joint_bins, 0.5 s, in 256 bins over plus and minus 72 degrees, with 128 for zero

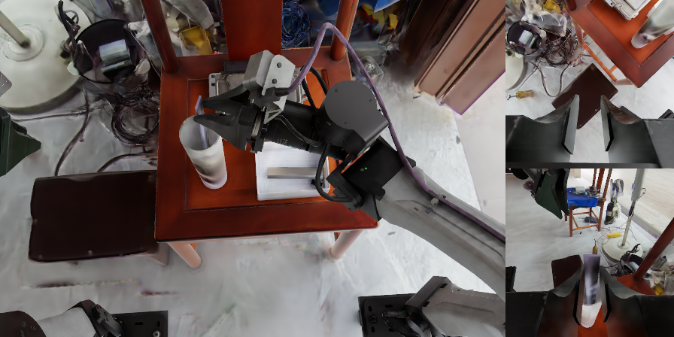R joints 38 80 52 33 -33 1, 287 62 730, 32 94 8, 94 -33 4, 20. L joints 31 83 89 -79 48 68, 288 331 687, 55 -54 -64, -70 -71 0, 30. Camera 13 3 1274, 32 0 -95, -7 -100 -2

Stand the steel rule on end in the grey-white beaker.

128 129 127 127 127 128 0 128 128 128 128 128 128 89
